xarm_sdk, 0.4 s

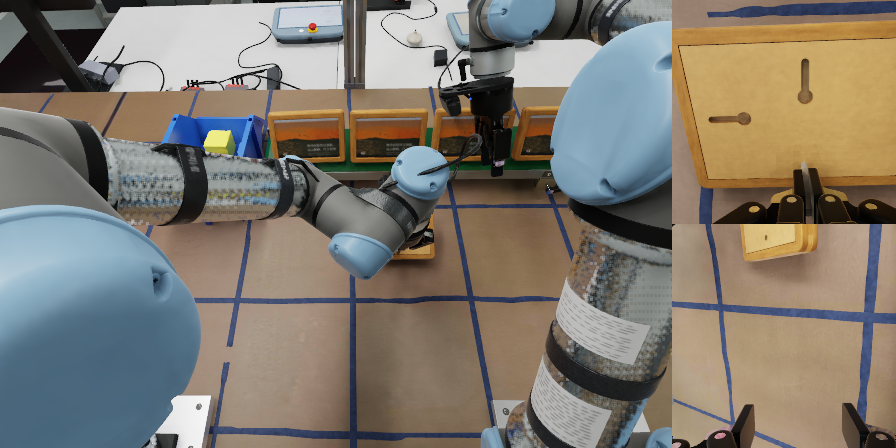R 540 -292 158, -45 -17 -88, 89 0 -45, 61. L 405 -97 59, 21 1 -98, 1 -100 0, 7. Camera 3 -7 746, 56 4 -83, 2 -100 -4
right.set_servo_cartesian([540.1, -292.2, 157.9, -152.7, 8.8, 94.3])
right.set_gripper_position(595)
left.set_servo_cartesian([405.1, -96.6, 58.6, -179.7, -12.3, 0.4])
left.set_gripper_position(68)

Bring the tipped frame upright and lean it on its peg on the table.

right.set_servo_cartesian([505.6, -177.8, 145.8, -148.9, 8.5, 95.4])
right.set_gripper_position(598)
left.set_servo_cartesian([387.5, -97.0, 54.2, -180.2, -36.5, 0.6])
left.set_gripper_position(3)
